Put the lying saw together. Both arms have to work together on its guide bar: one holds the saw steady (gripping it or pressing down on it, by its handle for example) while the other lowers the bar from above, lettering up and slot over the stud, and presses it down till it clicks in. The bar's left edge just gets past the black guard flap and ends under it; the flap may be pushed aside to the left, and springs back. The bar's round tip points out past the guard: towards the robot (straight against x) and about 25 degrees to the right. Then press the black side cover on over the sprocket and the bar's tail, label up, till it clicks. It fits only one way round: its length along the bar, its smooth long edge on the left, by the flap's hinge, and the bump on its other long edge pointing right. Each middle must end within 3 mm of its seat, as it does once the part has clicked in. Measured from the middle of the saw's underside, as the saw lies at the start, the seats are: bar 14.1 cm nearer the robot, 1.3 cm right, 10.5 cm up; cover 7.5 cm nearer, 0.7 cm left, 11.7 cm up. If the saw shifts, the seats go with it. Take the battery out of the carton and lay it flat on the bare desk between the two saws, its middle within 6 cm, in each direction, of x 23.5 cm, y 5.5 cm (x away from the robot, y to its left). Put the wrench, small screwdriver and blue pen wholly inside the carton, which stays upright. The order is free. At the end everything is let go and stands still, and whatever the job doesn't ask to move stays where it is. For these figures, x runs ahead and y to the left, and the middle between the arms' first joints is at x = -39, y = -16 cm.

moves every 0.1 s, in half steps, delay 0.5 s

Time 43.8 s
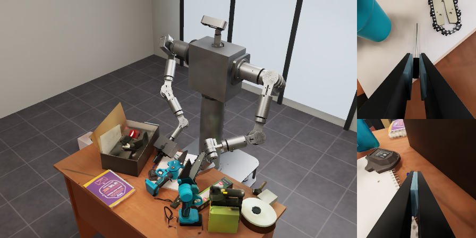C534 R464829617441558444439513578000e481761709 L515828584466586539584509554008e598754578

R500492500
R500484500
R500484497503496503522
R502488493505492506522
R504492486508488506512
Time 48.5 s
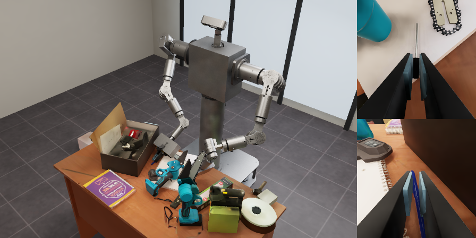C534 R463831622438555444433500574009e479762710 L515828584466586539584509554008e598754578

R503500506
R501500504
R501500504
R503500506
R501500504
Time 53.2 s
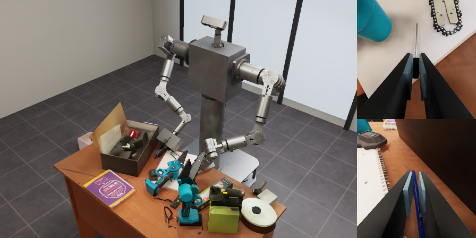C534 R467831635438555444433500574008e471766716 L515828584466586539584509554008e598754578

R511502536e498520531
R507504529
R504500513500500500516
R500500503500500500516
R500500500500500500507
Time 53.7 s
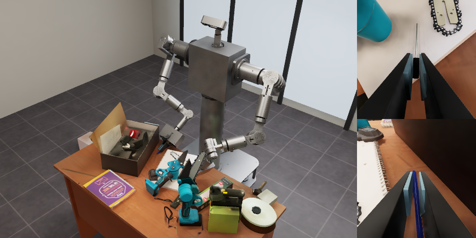C534 R471831646438555444433501574008e467769721 L515828584466586539584509554008e598754578

hold
hold
hold
R505490506500500500506
R512482513500500500506
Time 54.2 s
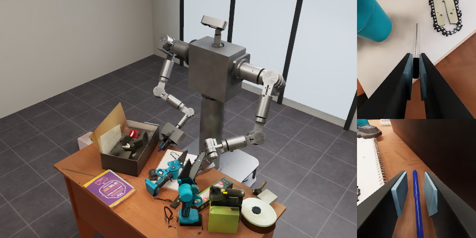C534 R472831651438555444433501575023e467772725 L515828584466586539584509554008e598754578

R527488527510496491500
R539494537519496480500
R542498540523496474500
R546500542525494472500
R534500531521496478500e496508517
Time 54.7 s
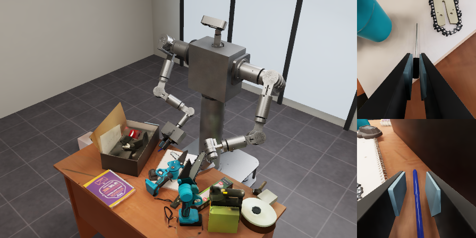C534 R473830652438555444433501575028e467772725 L515828584466586539584509554008e598754578

R524500521513496485500e501510516
R511500512506498492500
hold
hold
hold
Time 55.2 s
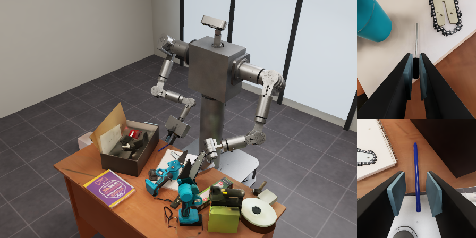C534 R484829662454576455430500572029e464773727 L515828584466586539584509554008e598754578

hold
R501508504500498500491
R502518511500494500491
R501520510500494500495
R501518504
R501510501500500500479
R500504500500500500480
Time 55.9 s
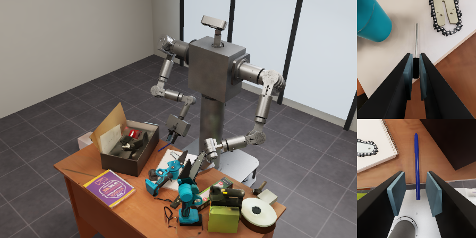C534 R485830665458580458429500570024e463774729 L515828584466586539584509554008e598754578

R500500500500500500494
R499500501500500500495
R500500500500500500495
hold
hold
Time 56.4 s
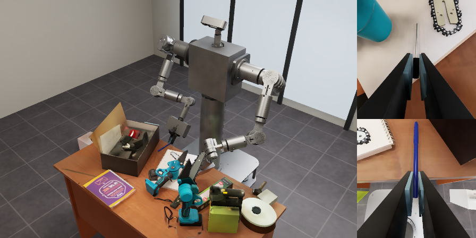C534 R486833666460580456427500568006e462774731 L515828584466586539584509554008e598754578

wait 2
R499490499
R497480494
R499472487
R498468483
R495460462
R494454443
R490444441
R487436444
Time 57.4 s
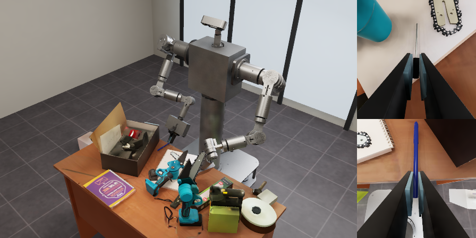C534 R485831666459581457427500569006e462774730 L515828584466586539584509554008e598754578

R481422455500496500495e493472471
R476408465499492501495e484472477
R469410477497490500495
R462416485499490499495
R444442507500486500495
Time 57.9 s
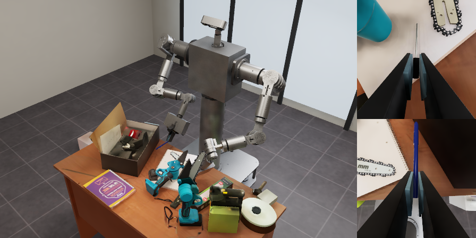C534 R483817653460581457427500569006e461767721 L515828584466586539584509554008e598754578

R428468525499480501495
R414486540500480500495
R407494546500478500495
R401498552500478500495e421508615
R402498553501478501495e436506623
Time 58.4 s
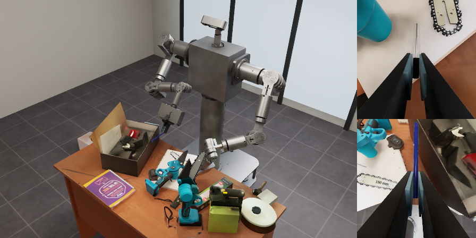C534 R475796648464581453421500561006e454760717 L515828584466586539584509554008e598754578

R405504551500480500495
R407510549500480500495
R426532535501488501495
R445554520501496501495e507516564
R468564510e520530543
